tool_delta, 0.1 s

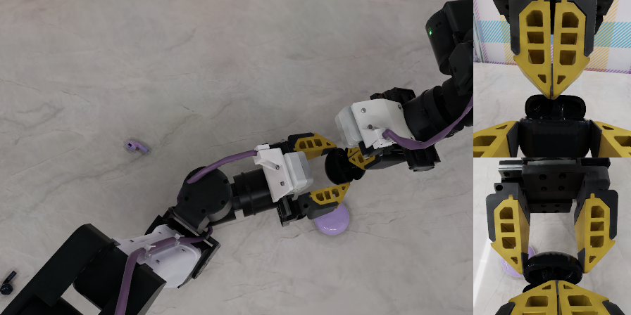R 155 667 202, -61 77 -18, -28 1 96, 0. L 131 695 193, 96 -5 27, 27 -2 -96, 49. Camera 780, 0 96 29, 100 0 0

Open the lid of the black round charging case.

R497496502502499501500 L500500500501500500457
